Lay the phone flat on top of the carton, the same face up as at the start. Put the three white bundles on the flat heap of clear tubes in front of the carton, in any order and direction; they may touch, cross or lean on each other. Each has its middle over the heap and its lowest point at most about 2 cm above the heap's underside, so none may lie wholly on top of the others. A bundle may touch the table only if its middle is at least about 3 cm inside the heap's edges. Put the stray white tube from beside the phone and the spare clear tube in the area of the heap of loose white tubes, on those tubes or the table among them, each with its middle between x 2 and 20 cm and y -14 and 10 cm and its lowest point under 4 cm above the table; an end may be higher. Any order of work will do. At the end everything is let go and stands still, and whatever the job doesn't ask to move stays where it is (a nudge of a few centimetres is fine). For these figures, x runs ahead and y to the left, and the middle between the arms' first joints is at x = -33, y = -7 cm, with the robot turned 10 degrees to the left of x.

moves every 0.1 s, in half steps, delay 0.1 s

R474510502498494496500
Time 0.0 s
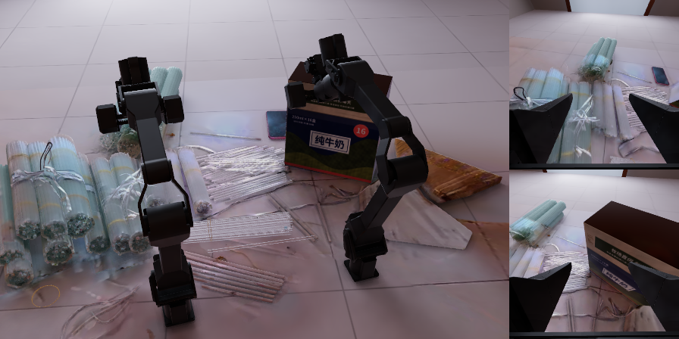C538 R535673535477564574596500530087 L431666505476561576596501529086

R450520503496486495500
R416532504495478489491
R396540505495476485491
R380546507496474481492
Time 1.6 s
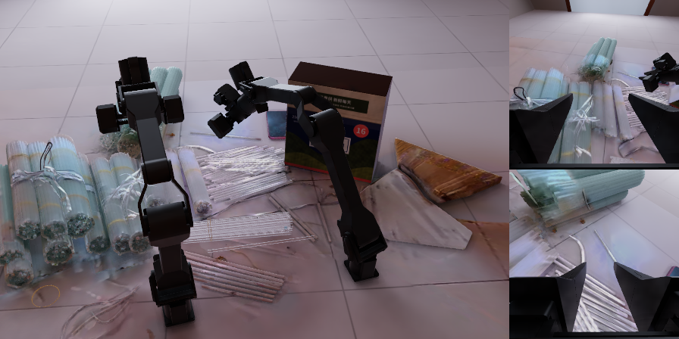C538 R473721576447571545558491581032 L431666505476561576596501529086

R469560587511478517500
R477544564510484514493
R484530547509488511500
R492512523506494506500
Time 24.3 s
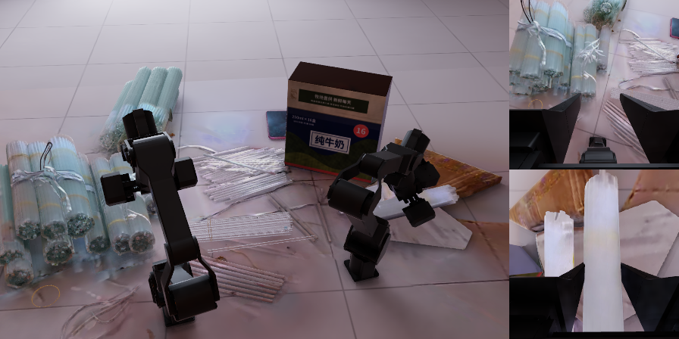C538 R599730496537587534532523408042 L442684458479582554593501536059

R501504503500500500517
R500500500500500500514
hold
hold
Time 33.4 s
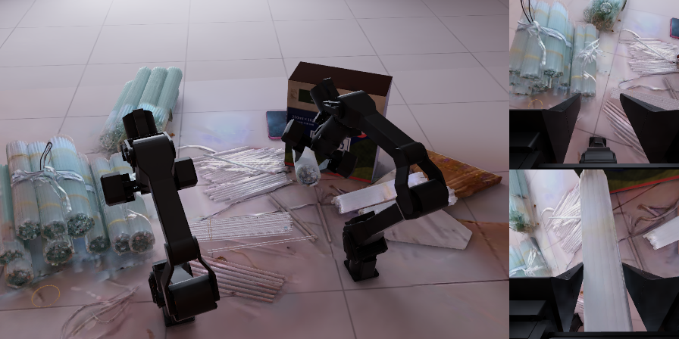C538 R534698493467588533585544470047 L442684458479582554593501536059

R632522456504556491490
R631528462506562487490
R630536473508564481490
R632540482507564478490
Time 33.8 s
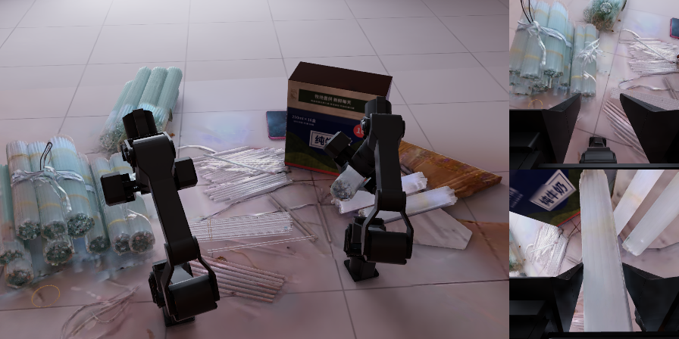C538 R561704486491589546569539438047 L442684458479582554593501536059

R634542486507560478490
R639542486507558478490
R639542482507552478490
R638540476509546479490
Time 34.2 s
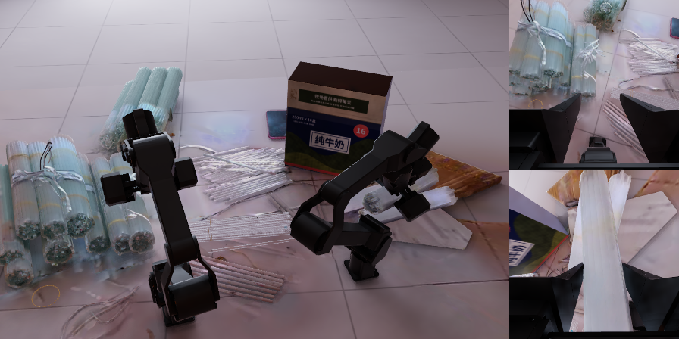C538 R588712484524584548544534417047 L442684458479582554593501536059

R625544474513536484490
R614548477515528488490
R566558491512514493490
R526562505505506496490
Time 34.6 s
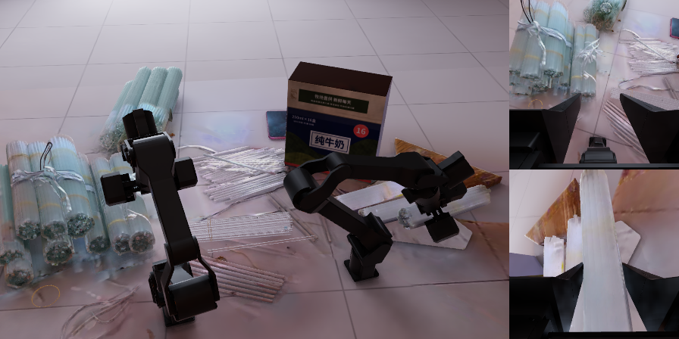C538 R610723480540578548530538413047 L442684458479582554593501536059

R502552511
R499536509
R499516504500500500514
R499506502500500500512
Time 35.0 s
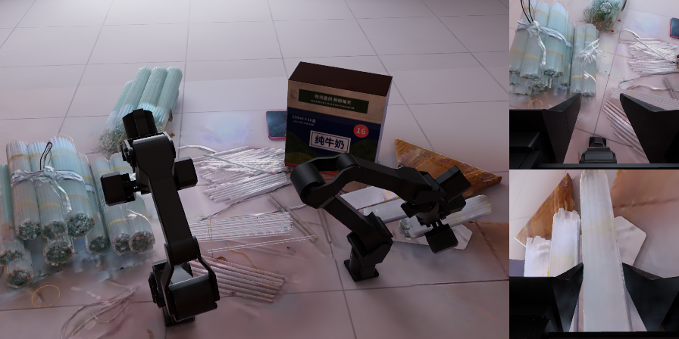C538 R610730482540578548530539413047 L442684458479582554593501536059

R502500501500500500511
hold
hold
hold
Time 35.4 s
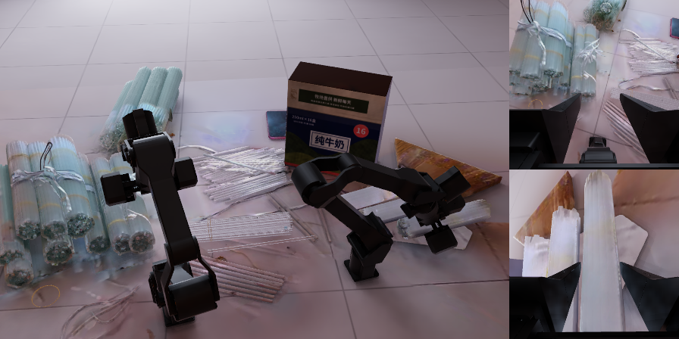C538 R610731482540578548530538413058 L442684458479582554593501536059

hold
hold
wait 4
R502476489 L514510507496514499500
R504450479 L527520513491526499500
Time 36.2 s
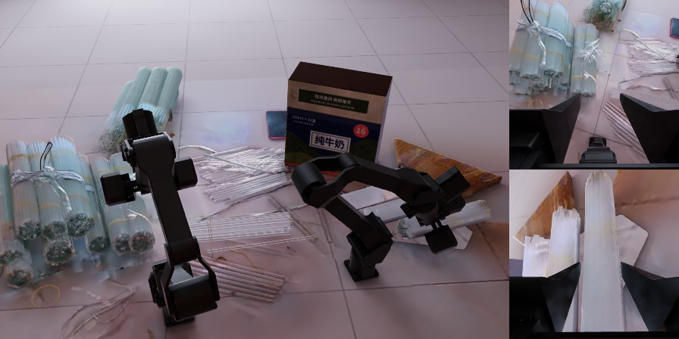C538 R610729482540578548529539412058 L443684458480582554594501534059

R509420487498498499500 L546536521486544500494
R507404500497496498500 L558546524482554502494
R529398529481486490500 L569552526481562504493
R551404550464476481500 L572552526482564505500
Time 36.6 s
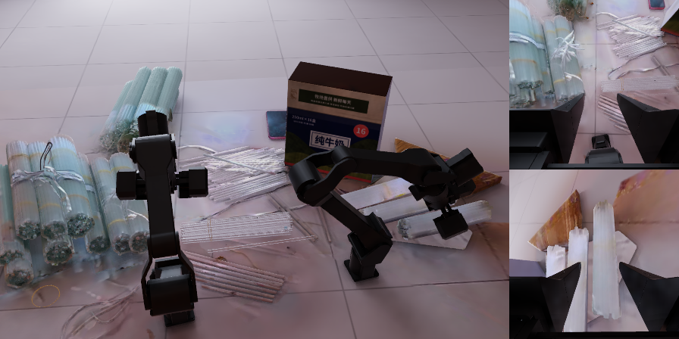C538 R613712482539579547534534413058 L454693462497588548600504499052

R561416560458472477500 L576554524481564507492
R561426557459472478500 L578556523481564507500
R546446543468478484500 L582558521485566509492
R533460529477484487500 L582558518486566510500
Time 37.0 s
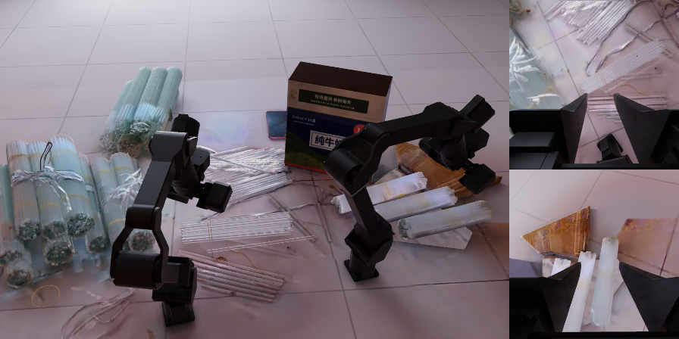C538 R625697492544584532554503416058 L470705467512594533589505454042

R514482514489492495500 L587560514488566511492
R504494505 L589560511488564511500
L594562507491566511491
L595564505494566513500
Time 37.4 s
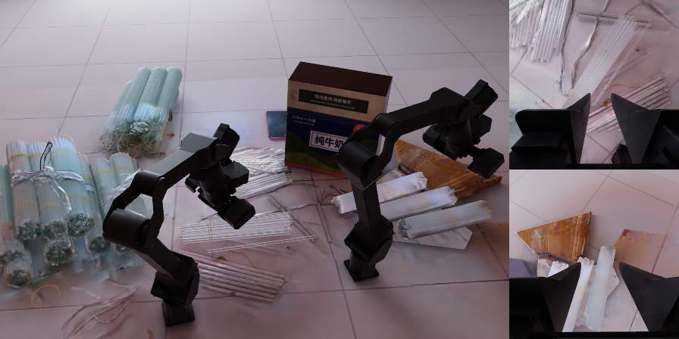C538 R627695493545585529557498418058 L487717468516597518558505419032

L590562502497562512492
L585560501499558509500
L564544501501544506495
L548532500501532506500
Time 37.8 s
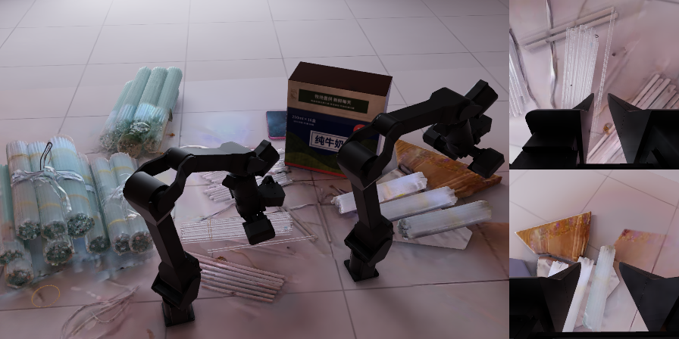C538 R627695493545585529557498418058 L503729468516598510521507402023

L522514503501514503500
L506504502
hold
hold
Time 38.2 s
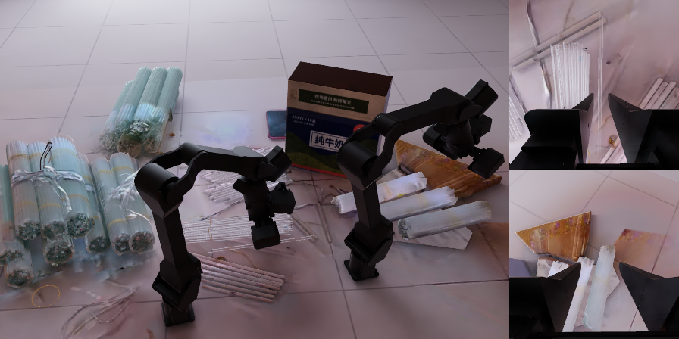C538 R627695493545585529557498418058 L506730468516598509516507401022

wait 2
L501514498
L501528498502498501500
L501534498
L501530498
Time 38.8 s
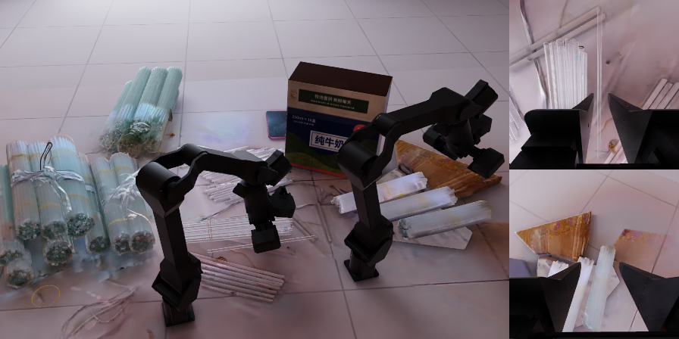C538 R627695493545585529557498418058 L506735468515598510516508402022

L500522500
L498516499
L500512500
L500512500
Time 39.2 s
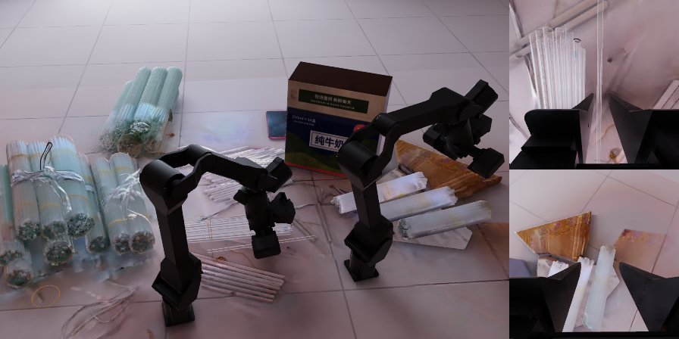C538 R627695493545585529557498418058 L506738468515598510516508402022

L500508500499498502478
L498504499499498502478
L499496502502498501491
L499496502502498501495
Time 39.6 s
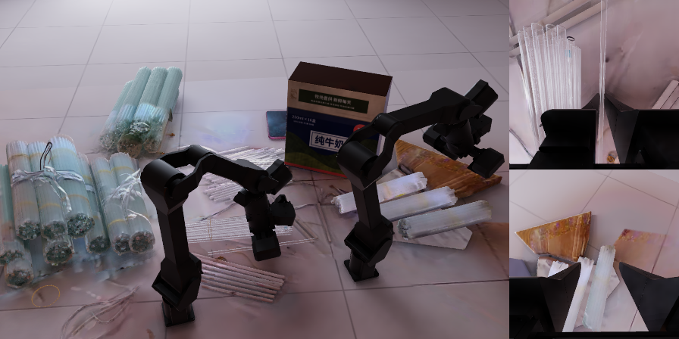C538 R627695493545585529557498418058 L506739467515598509516507402005

hold
hold
L500480500
L500460500
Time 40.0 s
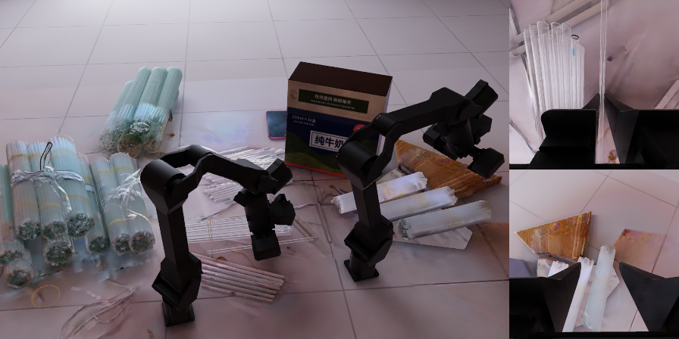C538 R627695493545585529557498418058 L506737468515598511517508402005

L500430500
L498414496
L498416499
L498430499
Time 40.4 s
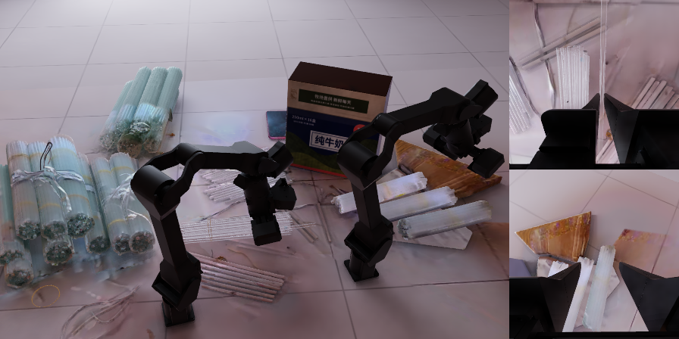C538 R627695493545585529557498418058 L506722467514598510517508402005

L500462500
L500486500
hold
hold
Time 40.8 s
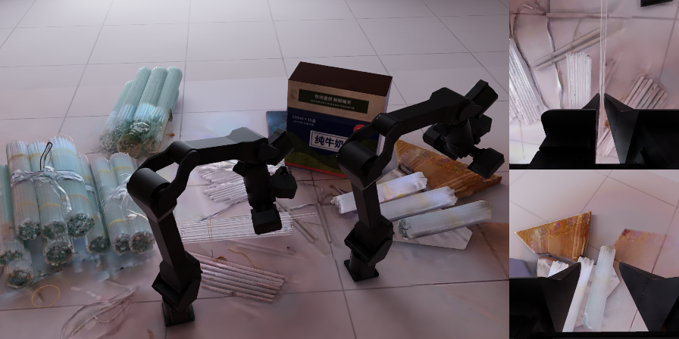C538 R627695493545585529557498418058 L506717468514598510517508402005

L497498527
L489498553499500497496
L480496585
L474492605500498500496
L471498620
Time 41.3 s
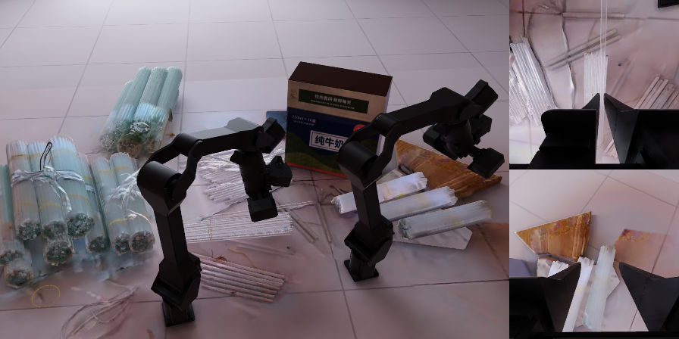C538 R627695493545585529557498418058 L503717480516598510517507402005

L471508624
L469524626500498500496
L472536623
L473546617500498500496
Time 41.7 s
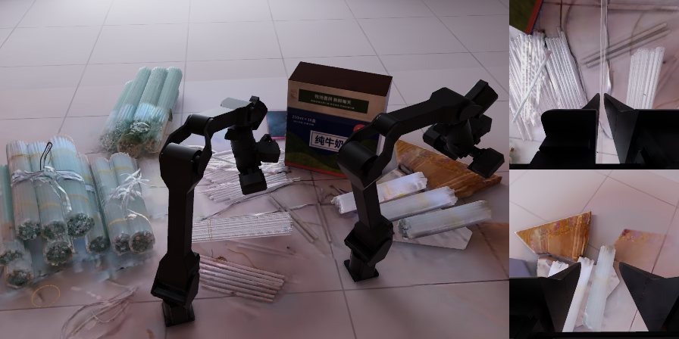C538 R627695493545585529557498418058 L497721508515598510519507402005

L473548614
L478552591502498501496
L484552568
L492544541
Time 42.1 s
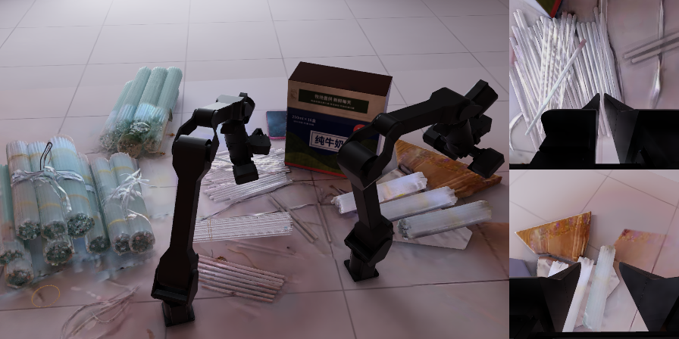C538 R627695493545585529557498418058 L493730525515598510520507402005

L495534526
L497518512500500500518
L499506504500500500518
L500498500500500500515
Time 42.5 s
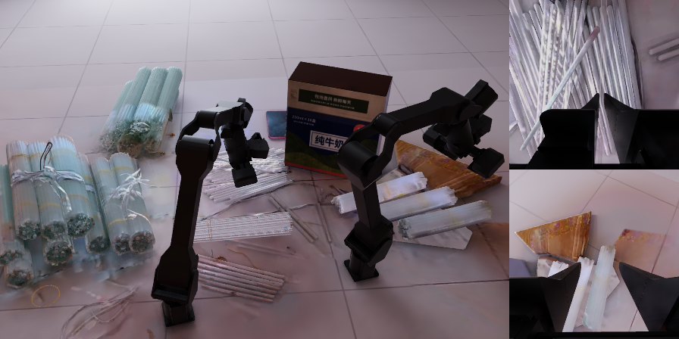C538 R627695493545585529557498418058 L492737529515598510520507402016

hold
hold
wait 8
L499474502
L499446502
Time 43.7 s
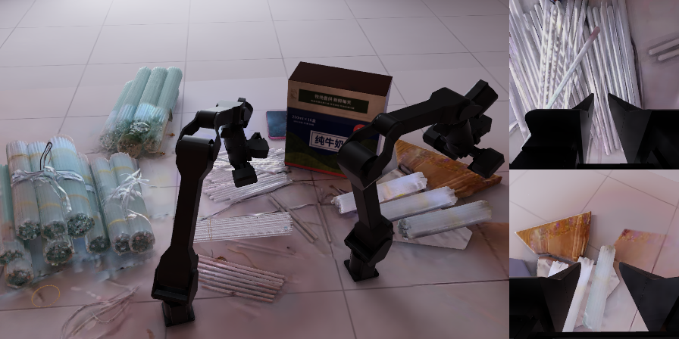C538 R627695493545585529557498418058 L492736529515598511520507402021

L509438544513486494509
L516444585525472488509
L522472622533460479514
L523494632535458473508
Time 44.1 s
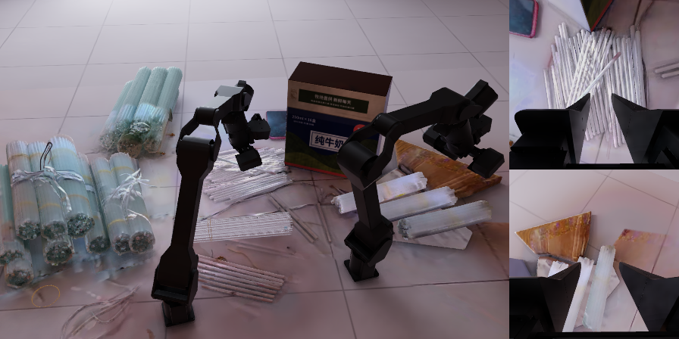C538 R627695493545585529557498418058 L495724544519595527536519409035

L519506637536458467517
L519504637539460463510
L519502630538460460517
L521504621536462459509
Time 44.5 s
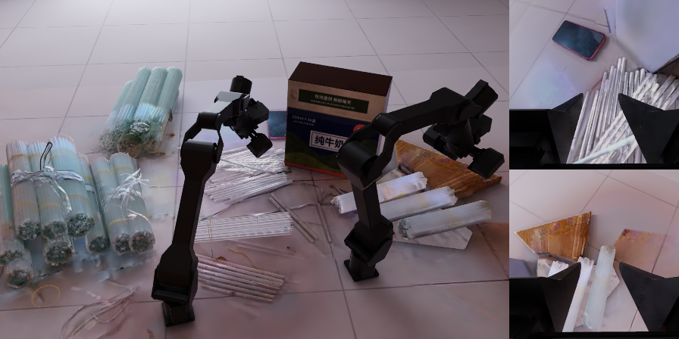C538 R627695493545585529557498418058 L499727572527578556566527430057

L528508607536464457516
L530510596534466455509
L532510579530472455514
L529506565529476457507
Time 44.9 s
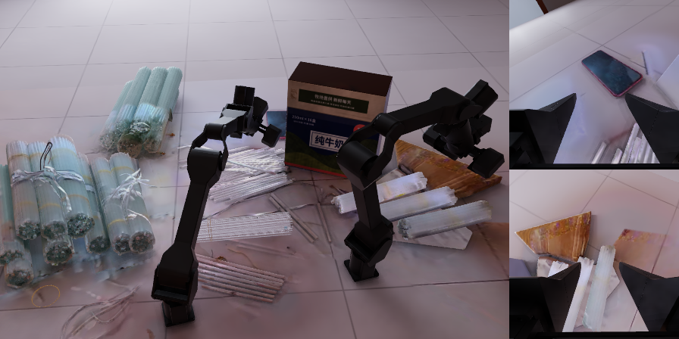C538 R627695493545585529557498418058 L505729592531554579587518454077

L519506544522482467508
L515502529517488478500
L506502513509494489500
L502498504
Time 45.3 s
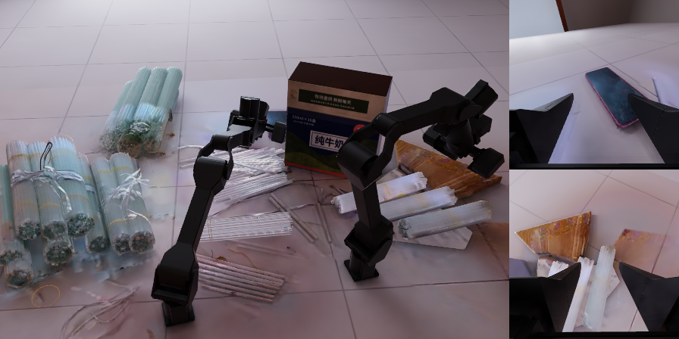C538 R627695493545585529557498418058 L509730599531538587593507464084

hold
hold
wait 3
L500510500497500501500
L500522500
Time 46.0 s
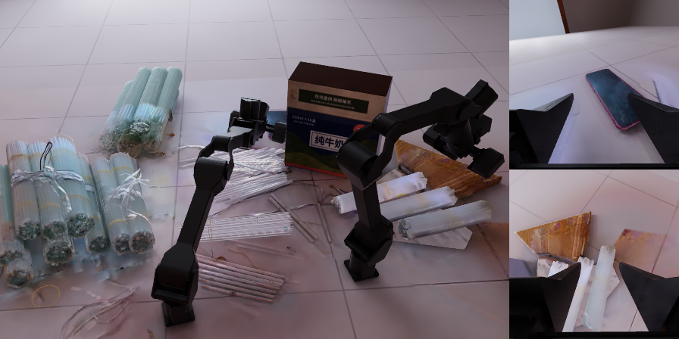C538 R627695493545585529557498418058 L509730599531538587593507464084

L502526501
L502526501
L502518501
L502516501
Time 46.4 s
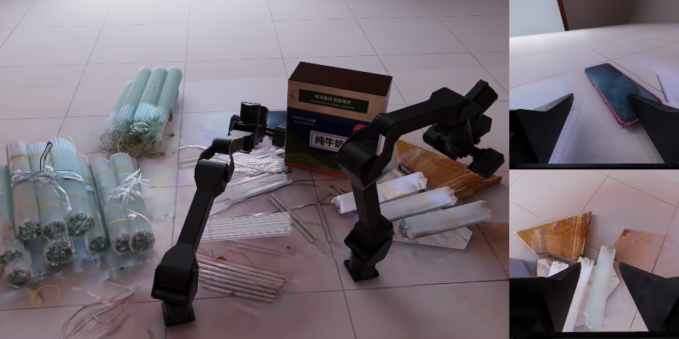C538 R627695493545585529557498418058 L509734599531539587593507464084

L501514498
L501510498
L483510496494496501500
L470508495493494500500
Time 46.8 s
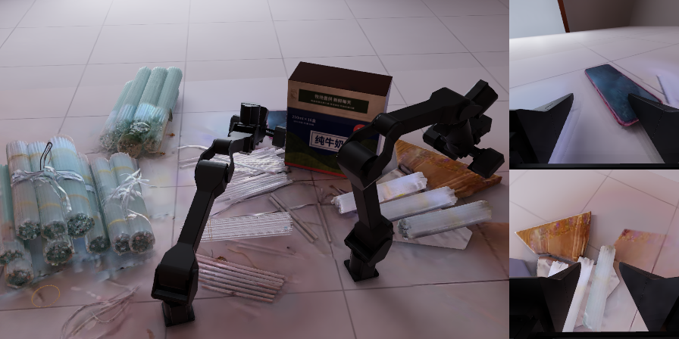C538 R627695493545585529557498418058 L508734599530538587593506465084

L457510493492494502500
L452514492491494503500
L451512491492492504500
L452510492492492502500
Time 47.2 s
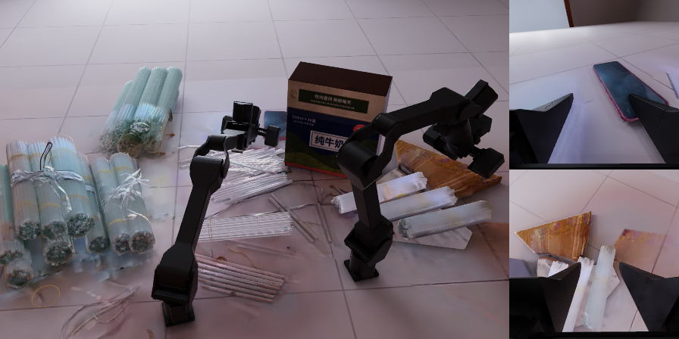C538 R627695493545585529557498418058 L500734597526542587595506469085

L452510492492494502500
L451514491491494503500
L451512491491492503500
L453510491491492503500
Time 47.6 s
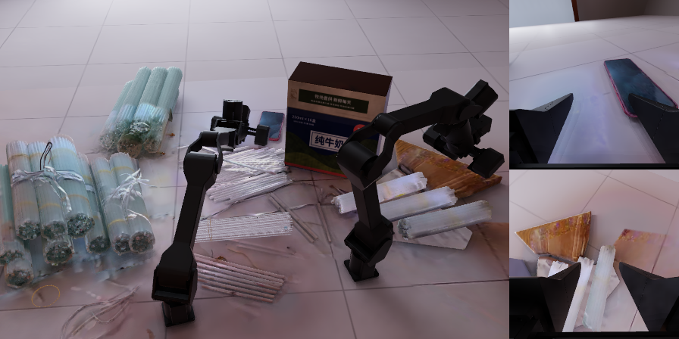C538 R627695493545585529557498418058 L491734596522546586596505472085

L453512491491494503500
L457512493492494502500
L473492494494496501500
L491474496
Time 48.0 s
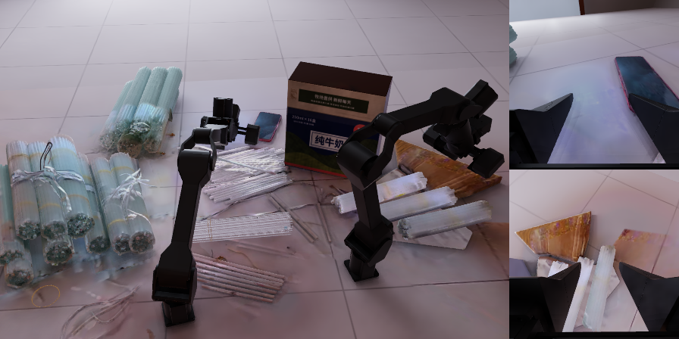C538 R627695493545585529557498418058 L483735595518550585597506477086

L524474497
L550476497501500496500
L570490496500500493500
L574498496498500492500
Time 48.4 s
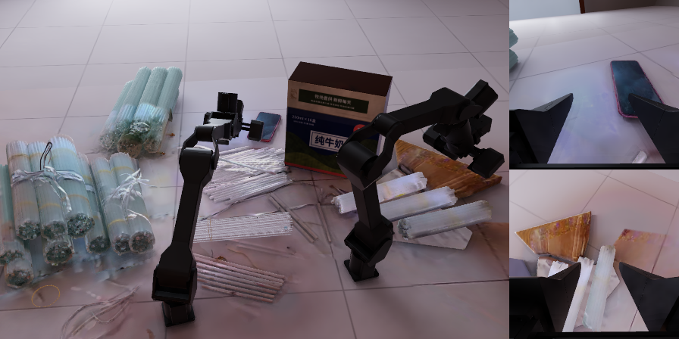C538 R627695493545585529557498418058 L490730594518551584597504477086

L563502496497502493500
L545502496
L522500500
L509500501
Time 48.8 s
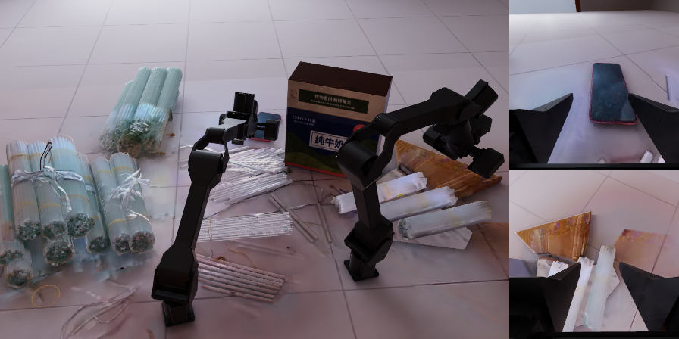C538 R627695493545585529557498418058 L499731594520551583597501476086

hold
hold
hold
hold
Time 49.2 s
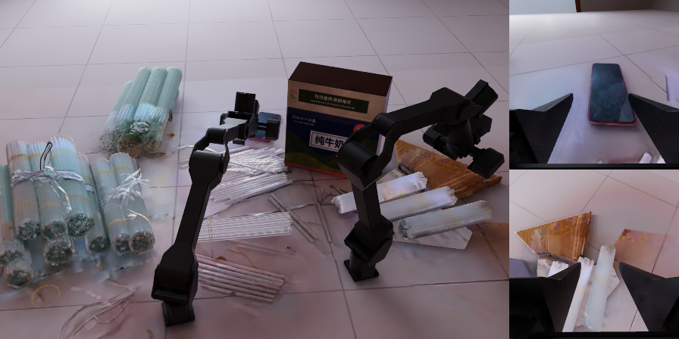C538 R627695493545585529557498418058 L499731594520552583597501477086

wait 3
L516502501501502498500
L538510501502506497500
L532520499
L513528502
L502530501
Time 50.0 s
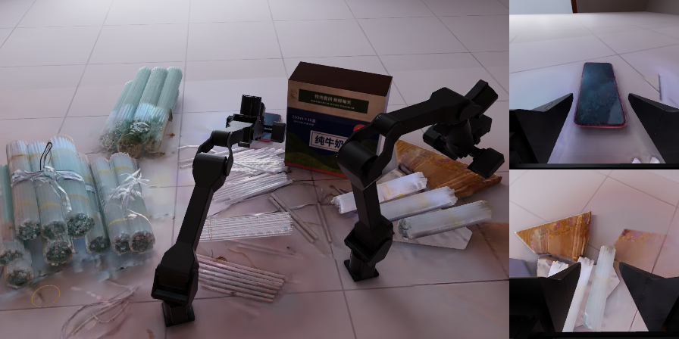C538 R627695493545585529557498418058 L505734594523550583597500474086

L499528502
L501516498500500500478
L500506500500500500478
L501502498500502500487
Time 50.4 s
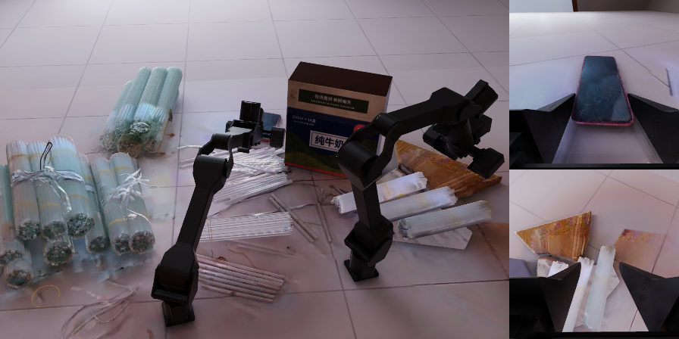C538 R627695493545585529557498418058 L504737594522550584597500475077

L501500498500502500489
L501502498499500502489
L501502498499500502489
L498488496
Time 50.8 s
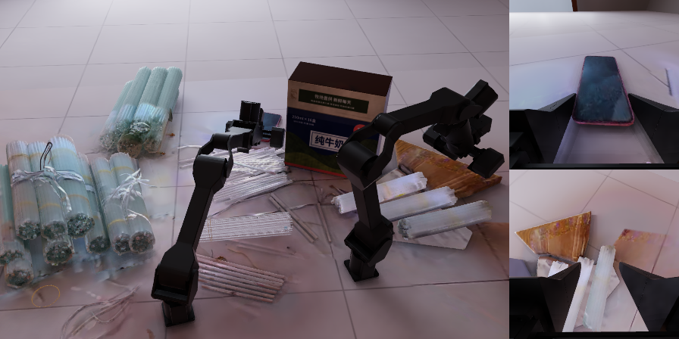C538 R627695493545585529557498418058 L504737594522550584597500474076

L500478493
L496464488
L495450485
L496448488
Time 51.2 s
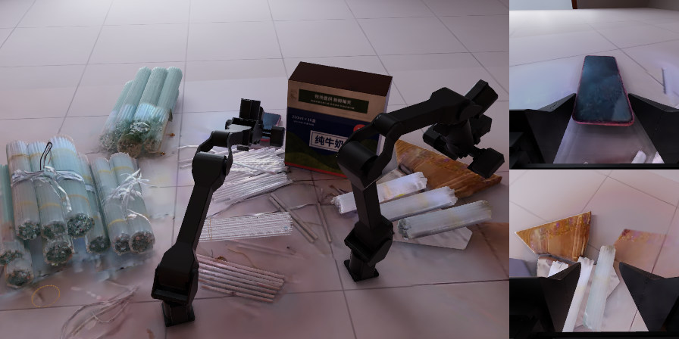C538 R627695493545585529557498418058 L504733592522552583597500474076

L497456491
L499476494
L498488499
L499494502
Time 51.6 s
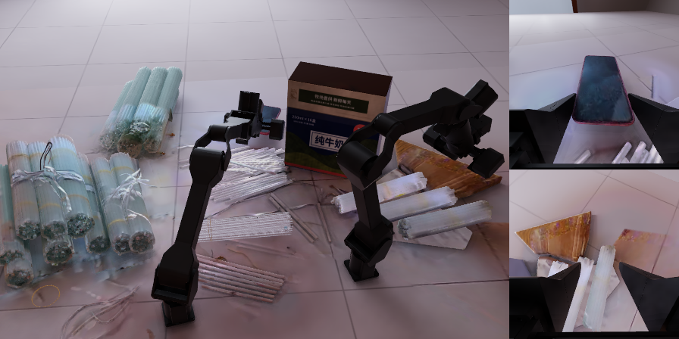C538 R627695493545585529557498418058 L503728590522551583597500474076

L499494502
L499494502
L502494501
L499494502
L500494500
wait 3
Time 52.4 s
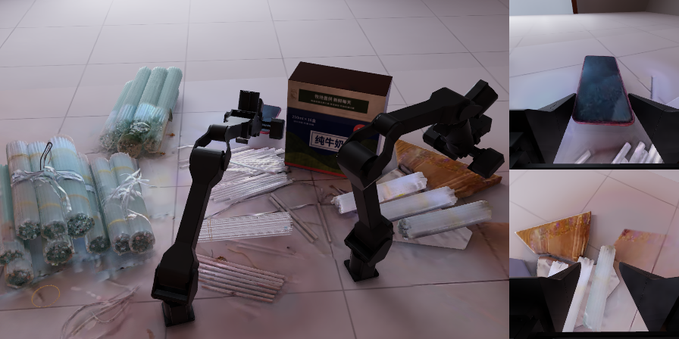C538 R627695493545585529557498418058 L503727590522551583597500474076

L496476492498502499490
L493450486497504498490
L488414475496510495490
L483390467497512493490
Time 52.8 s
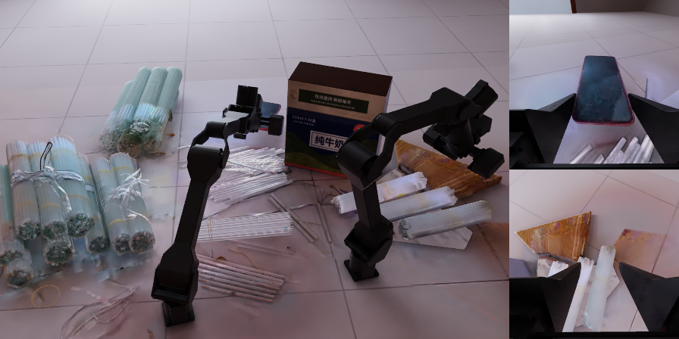C538 R627695493545585529557498418058 L502718588525552581596498472076

L484376458500516493490
L485374454502516494490
L493374452504514493490
L501372451504512493490
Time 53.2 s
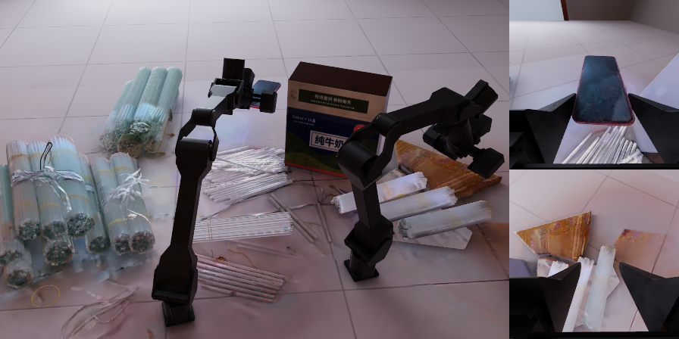C538 R627695493545585529557498418058 L499693580536550579592493462076

L518374447507510493490
L530376443509510494490
L554392440508506498490
L571404436507504500490
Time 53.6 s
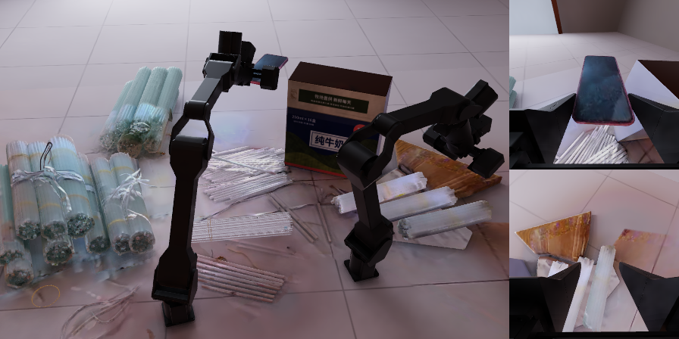C538 R627695493545585529557498418058 L505668569543544579589492455076

L595436433505504503490
L608460435503506507490
L606492445502508508490
L595512455502506508490
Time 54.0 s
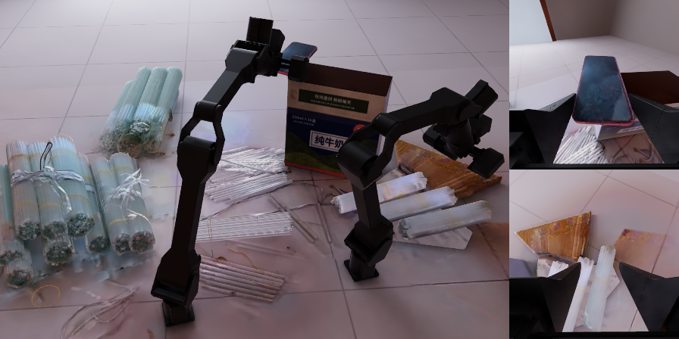C538 R627695493545585529557498418058 L526658556544544578587498452076

L561528476501504506490
L538536489
L516530498
L507524500
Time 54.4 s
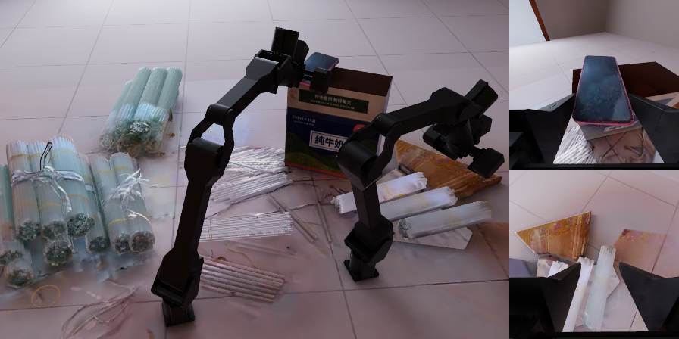C538 R627695493545585529557498418058 L535665553545545577586500450076

L501508498500500500514
L500500500500500500511
L500498500500500500508
hold
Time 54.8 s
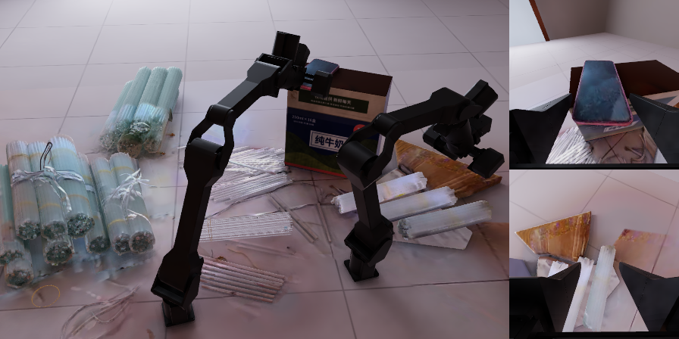C538 R627695493545585529557498418058 L535665553545544578586500450085

L500506500
L500504500
L500506500
hold
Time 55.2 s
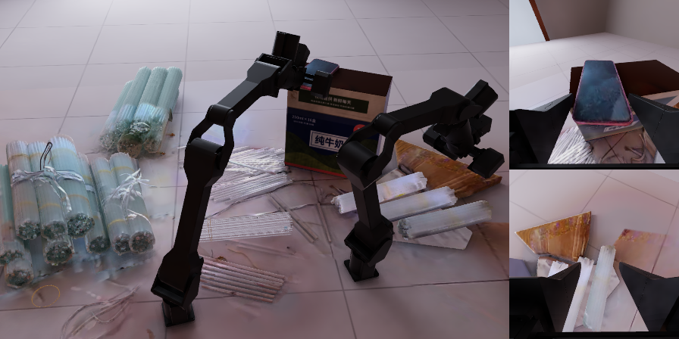C538 R627695493545585529557498418058 L535666553545544578586500450085

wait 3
L496482492
L491468485
L478464461
L466468442
